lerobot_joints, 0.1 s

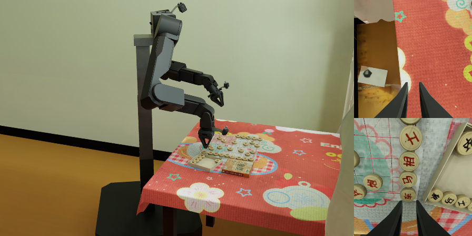R joints 19 42 21 -103 -54 -45 60, 288 -348 50, -1 3 -100, -40 -92 -2, 18. L joints 7 -27 -44 99 25 10 -51, 472 104 111, 47 -31 -83, -54 -84 0, 16. Torso joints 0. Base. Camera -52 -1969 797, 11 93 -34, 99 -12 0
{"right_j1.pos": 18.5, "right_j2.pos": 41.7, "right_j3.pos": 21.1, "right_j4.pos": -103.0, "right_j5.pos": -54.3, "right_j6.pos": -44.8, "right_j7.pos": 60.4, "right_grip.pos": 18, "left_j1.pos": 7.5, "left_j2.pos": -26.8, "left_j3.pos": -43.6, "left_j4.pos": 98.6, "left_j5.pos": 25.4, "left_j6.pos": 9.8, "left_j7.pos": -51.3, "left_grip.pos": 16, "t1.pos": 0.0, "forward.pos": 0.0, "left.pos": 0.0, "turn_left.pos": 0.0}

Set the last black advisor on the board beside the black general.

{"right_j1.pos": 26.6, "right_j2.pos": 42.3, "right_j3.pos": 12.9, "right_j4.pos": -103.7, "right_j5.pos": -58.6, "right_j6.pos": -45.1, "right_j7.pos": 55.8, "right_grip.pos": 19, "left_j1.pos": 7.5, "left_j2.pos": -26.8, "left_j3.pos": -43.6, "left_j4.pos": 98.6, "left_j5.pos": 25.4, "left_j6.pos": 9.8, "left_j7.pos": -51.3, "left_grip.pos": 16, "t1.pos": 0.0, "forward.pos": 0.0, "left.pos": 0.0, "turn_left.pos": 0.0}
